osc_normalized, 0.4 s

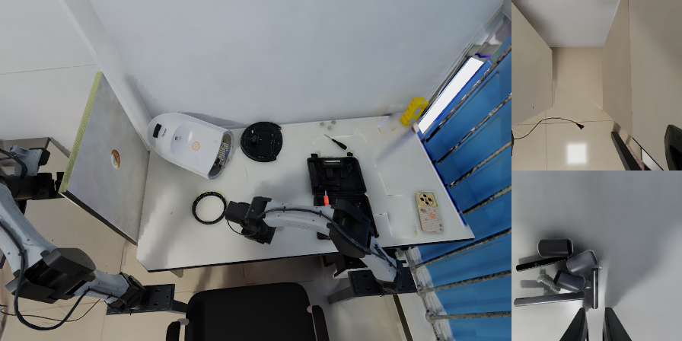R 171 1 20, 0 0 -100, -42 -91 0, 13. L 273 567 300, 47 -1 -88, 0 -100 1, 98. Camera -102 15 956, 51 -2 -86, -6 -100 -1

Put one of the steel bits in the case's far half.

[0.000, -0.001, -0.003, 0.000, 0.000, 0.000, 0.75, 0.000, 0.000, 0.000, 0.000, 0.000, 0.000, -1.00]
